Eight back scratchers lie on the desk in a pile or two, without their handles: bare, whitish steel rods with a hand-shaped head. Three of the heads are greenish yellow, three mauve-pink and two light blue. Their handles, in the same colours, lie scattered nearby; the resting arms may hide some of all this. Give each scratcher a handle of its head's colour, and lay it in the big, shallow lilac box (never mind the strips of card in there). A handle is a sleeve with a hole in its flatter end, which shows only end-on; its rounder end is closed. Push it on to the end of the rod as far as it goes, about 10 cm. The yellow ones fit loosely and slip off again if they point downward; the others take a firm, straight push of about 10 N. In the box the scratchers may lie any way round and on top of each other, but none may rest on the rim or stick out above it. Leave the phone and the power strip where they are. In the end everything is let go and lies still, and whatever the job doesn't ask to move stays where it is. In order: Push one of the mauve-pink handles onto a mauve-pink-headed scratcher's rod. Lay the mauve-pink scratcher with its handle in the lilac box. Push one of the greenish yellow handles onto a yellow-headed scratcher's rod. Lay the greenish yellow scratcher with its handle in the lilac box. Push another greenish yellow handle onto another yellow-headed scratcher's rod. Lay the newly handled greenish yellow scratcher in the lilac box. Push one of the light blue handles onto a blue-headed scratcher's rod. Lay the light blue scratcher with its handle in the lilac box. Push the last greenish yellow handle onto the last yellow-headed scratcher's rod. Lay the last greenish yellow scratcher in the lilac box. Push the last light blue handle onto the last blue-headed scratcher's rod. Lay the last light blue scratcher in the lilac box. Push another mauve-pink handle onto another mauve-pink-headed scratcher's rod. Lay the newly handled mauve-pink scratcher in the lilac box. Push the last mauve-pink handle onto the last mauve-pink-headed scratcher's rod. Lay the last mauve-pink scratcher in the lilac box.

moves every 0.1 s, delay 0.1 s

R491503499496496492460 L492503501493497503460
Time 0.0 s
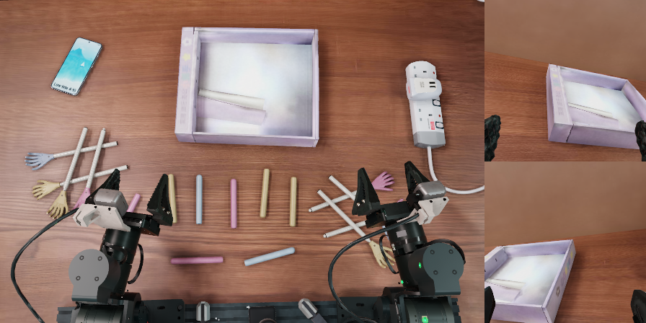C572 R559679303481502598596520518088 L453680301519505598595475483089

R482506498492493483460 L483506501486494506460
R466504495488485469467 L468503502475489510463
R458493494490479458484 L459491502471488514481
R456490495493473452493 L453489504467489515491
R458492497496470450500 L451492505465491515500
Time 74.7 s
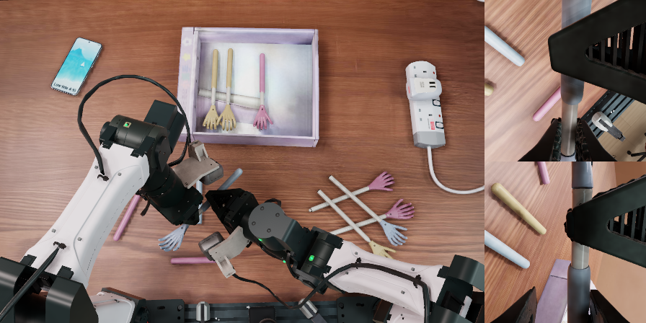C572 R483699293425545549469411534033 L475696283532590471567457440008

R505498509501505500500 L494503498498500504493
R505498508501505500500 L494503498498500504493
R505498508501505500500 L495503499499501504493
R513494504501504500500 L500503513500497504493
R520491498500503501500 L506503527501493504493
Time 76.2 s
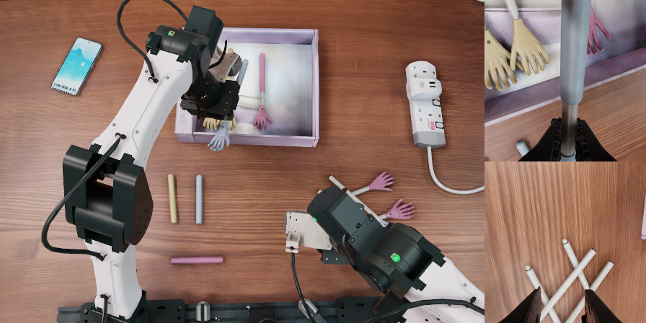C572 R538698282487593534515468594026 L492698339534594500591467475008

R546496492472554504500 L520525553500480499493
R540501493473551504500 L513537532495487502493
R523517497484532504500 L507546513492493504493
R509530501494516505500 L504549504491497505493
R499525499498504504500 L504541502494499504493
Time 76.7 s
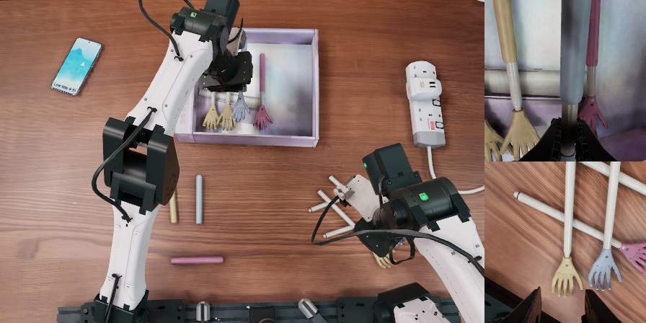C572 R558702279501600503572497569026 L497710357533594504594468495008

R498514493496501502500 L505533504497500502493
R496503498 L505519505
R496501499 L505509506
R497501498 L505505505
R497501498 L505504505
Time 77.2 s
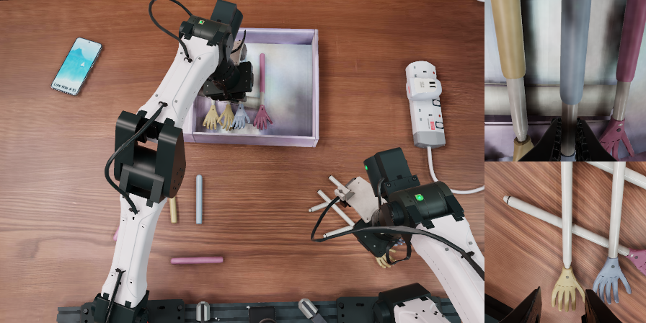C572 R559707279500600501574499567026 L497719356530595499595470497008

R497500499 L504504504
R498500499 L504504504
L504504503
L502504502
L501502501
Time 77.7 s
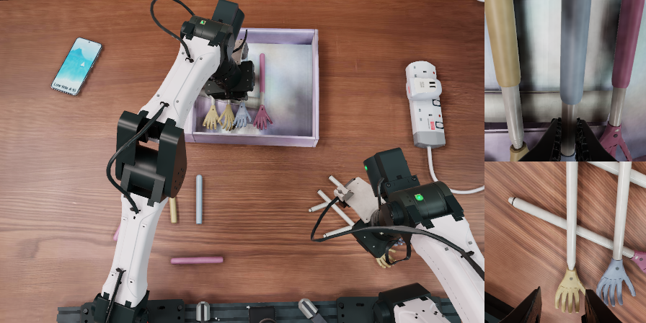C572 R558707278499600500574501567026 L498720357531595500595470496008

hold
hold
hold
L500500500500500500518
L500500500500500500518
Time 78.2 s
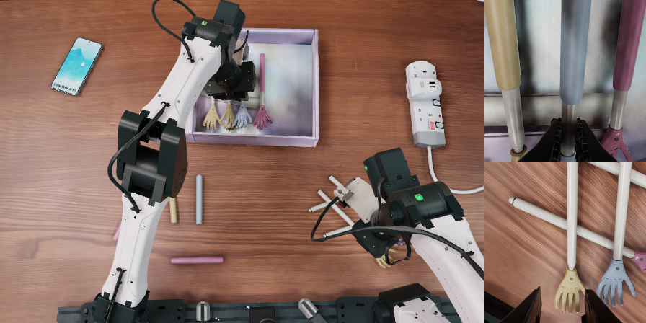C572 R558707278499600500574501567026 L498720357530595500595470496010

L500499500500500500513
hold
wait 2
L498497499
L497493499
L494475491
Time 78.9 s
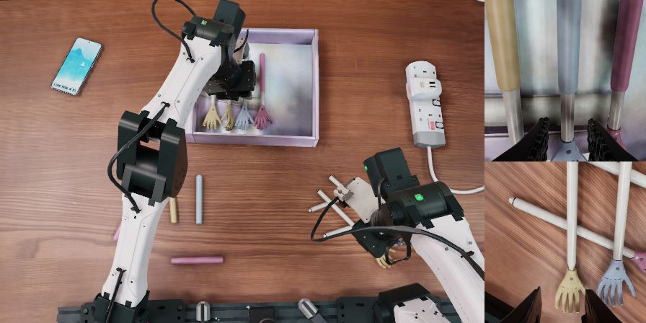C572 R558707278499600500574501567026 L499720358530595501595470496025

L490459482
L482445469501499502509
L475433459503498502509
L462444446503496506500
L452465438501495510500
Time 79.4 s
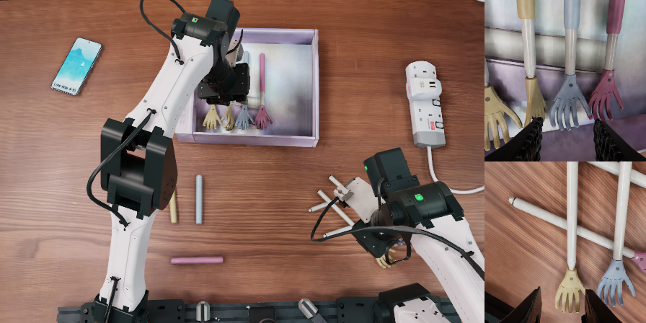C572 R558707278499600500574501567026 L494707347528596498596472497033

L445484434500493513500
L442492434499492514500
L439492434499492515500
L440489435501492515500
L443498439501492514500
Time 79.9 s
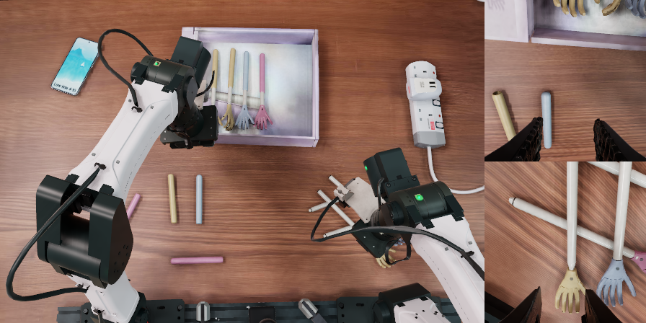C572 R558707278499600500574501567026 L475700320513599498599487503033

L446507441500493514500
L461527459500494510500
L476541477500497507500
L485533486499498504500
L488518486497498503500
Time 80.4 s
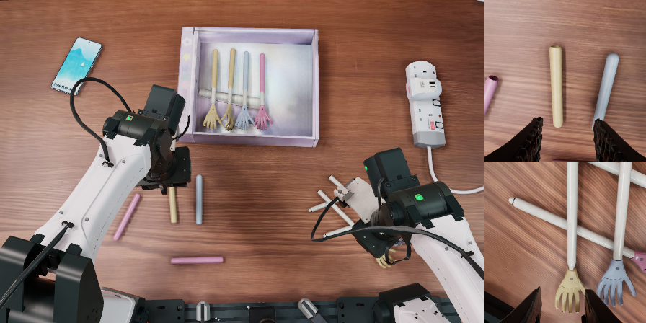C572 R558707278499600500574501567026 L462706305502600501600498509033

L490508490497498502500
L492506492498499502500
L492506492498499502500
L492506491498499502500
L494504493
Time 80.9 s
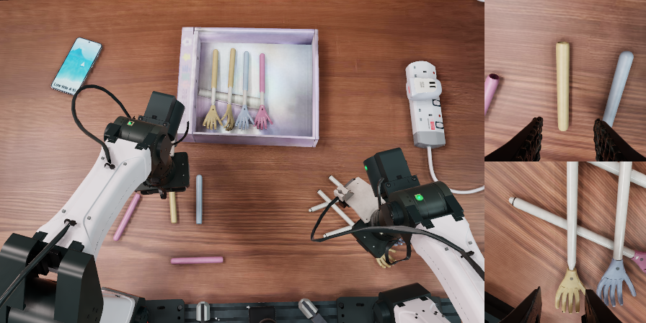C572 R558707278499600500574501567026 L460709303500600500600500509033

L497501496
L498499498
L499498499
L500498500
L500497501
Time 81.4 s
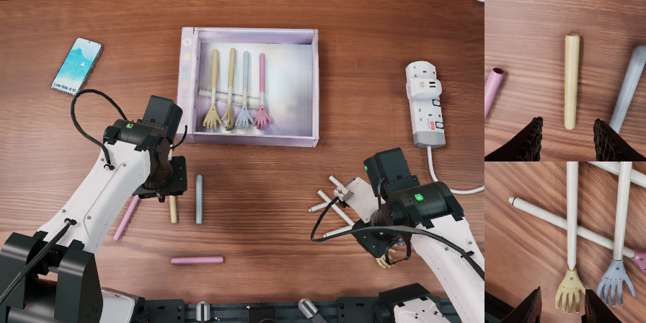C572 R558707278499600500574501567026 L459710302499600498599501510033

L500498500
hold
hold
hold
hold
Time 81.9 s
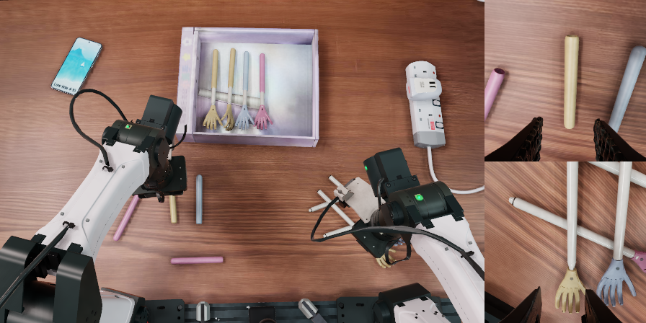C572 R558707278499600500574501567026 L459709302499600499599501510033

L500513503500500500509
L500527507500499501509
L499537501497500502505
L498544493493500503500
L497538489493500502500
L498531491494500502500
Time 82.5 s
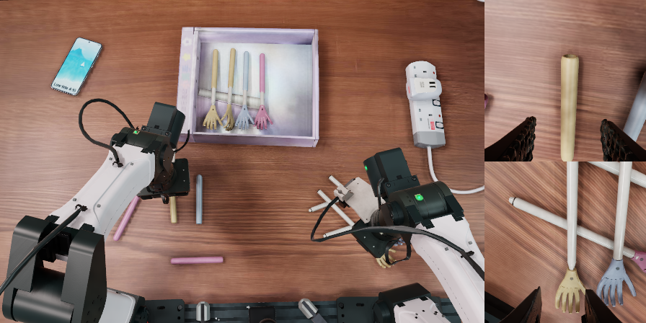C572 R558707278499600500574501567026 L459720303499600500599501510042

L498524492495500501500
L498523492495500501500
L498518491495500501500
L499515491494501501500
L499513492495501501500
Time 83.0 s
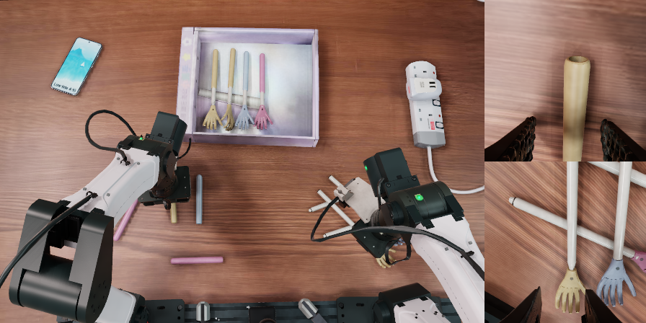C572 R558707278499600500574501567026 L459726302498600498599502511042

L499513492495500501500
L499510495496500501460
L500507498497500501460
L499505499498500502483
L499504501499500502490
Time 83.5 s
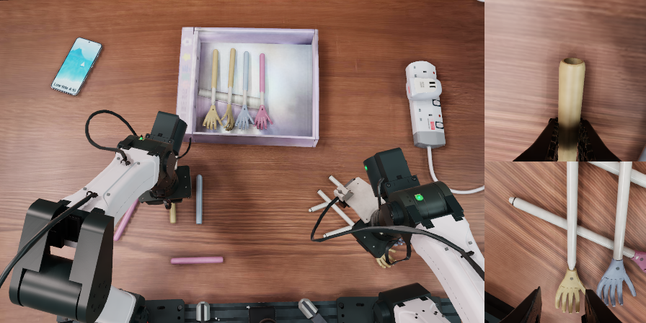C572 R558707278499600500574501567026 L459726302499600498599501511011

L499504501499500501490
L499504501499501502490
L499485502
L500467503500501501490
L502449509
L506439519508501499490
L506457518507501499490
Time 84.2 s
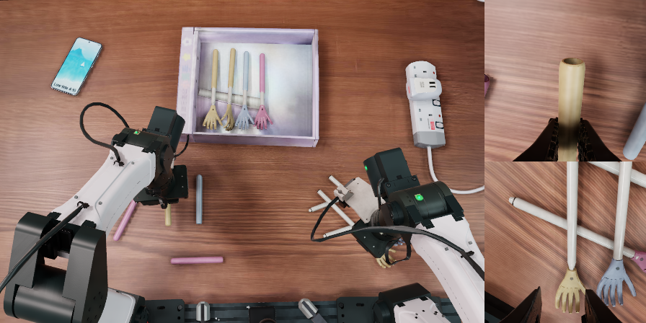C572 R558707278499600500574501567026 L458717300497600494599503510011

L504478514505500499490
L503492508
L503495505
L504495506
L504495506
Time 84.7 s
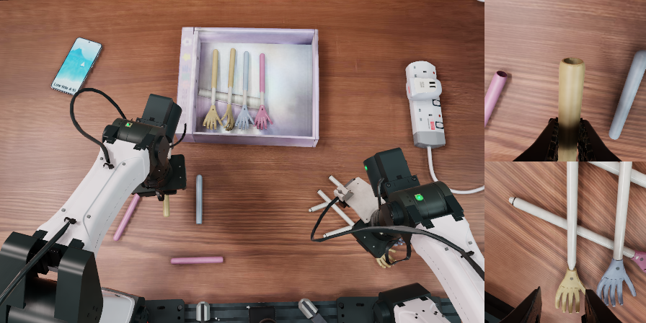C572 R558707278499600500574501567026 L459710302498600499599502511011

L503495505
L502498503
hold
hold
hold
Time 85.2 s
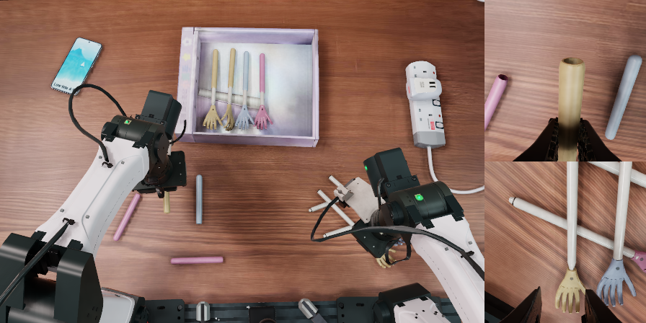C572 R558707278499600500574501567026 L459708304498600500599501511011

hold
hold
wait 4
R503515503500500498507 L503499502503507499490
R507529506499501495507 L507497504506513498490
R508540499496500495500 L512495506511525497490
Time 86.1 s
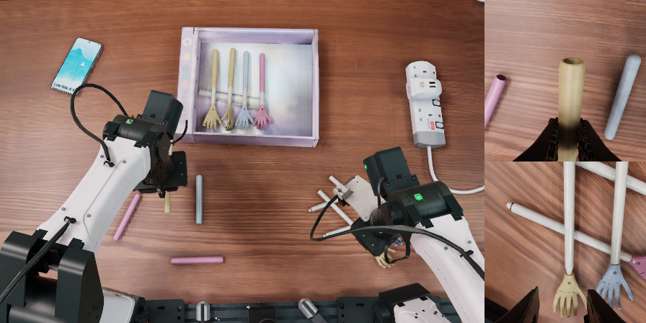C572 R558708280499600503574499567031 L460709304498600500600502509011

R508542489494500495500 L516492509517535495490
R506534488495500497500 L517491506519541497490
R505528489496500498500 L518493503518544499490
R503522490496500499500 L519495502519545501490
R503520489496500499500 L519496501519545503490
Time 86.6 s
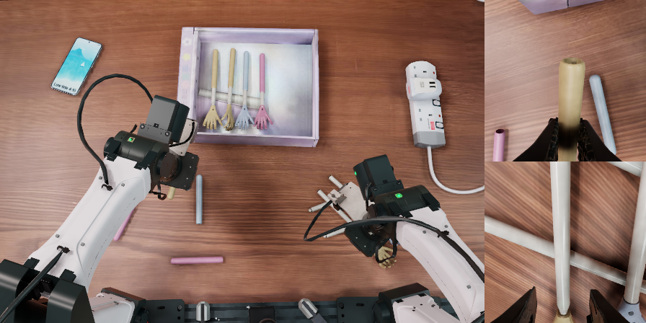C572 R559722280502600499574499567032 L466705311507597524595501468011

R503514491497500499500 L518496500520545505490
R503509492 L519495501522545506490
R502506494 L519496501523544508490
R502505495 L519496501524543510490
R502504496499500499468 L519496500525542512490
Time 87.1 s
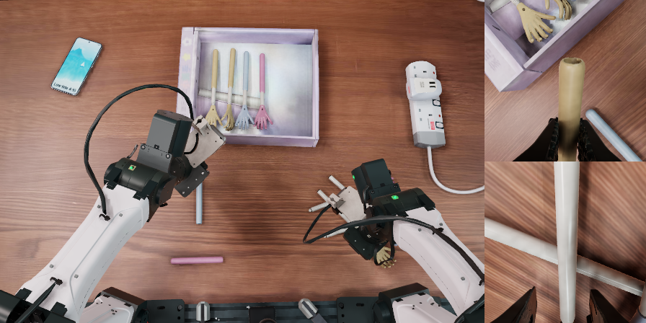C572 R559725278503600497574500567032 L474701316521586547566523428011

R501503498500500500468 L519497500526541514490
R501502500500500500490 L519497500527539515490
R500501501501500500493 L519497500528538516490
R500491501501500500493 L518497499529536518490
R500481501501500500493 L518497499530535519490
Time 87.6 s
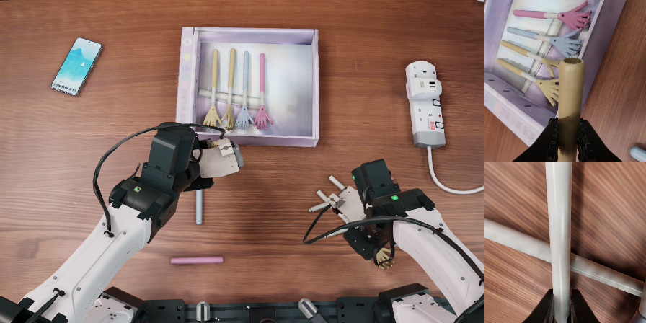C572 R560725278503600497574500567008 L482698321535569564524559423011

R497462505 L519498499531533521490
R492447514507500502493 L519499499531532522490
R479444517501499509493 L518504497531530523490
R467447512493498515493 L517509495532528524490
R451457508484497522493 L519510490530525524490
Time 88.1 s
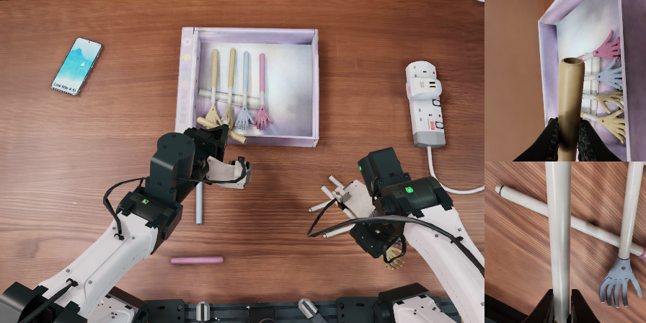C572 R559709278502600492575504567008 L490692327548544576485589458011

R440464505479496527493 L521511487528522524490
R442475510484496524493 L524510479518515518490
R447483516491497519493 L526511472509509512490
R462488514497498513493 L517510477504504507490
R475491509498499508493 L505507486502500504490
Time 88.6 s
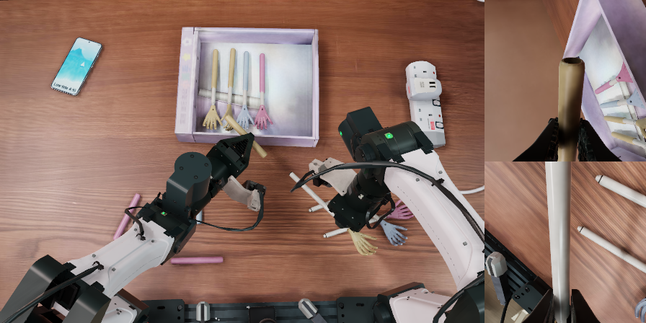C572 R542699282482594471568533565008 L502692322559533574460591491011

R484493506499500506493 L496506492501498503490
R486494505500500504493 L496507492
R488495504500500504493 L496507492
R489495504500500504493 L496507492
R490495504500500503493 L495506493
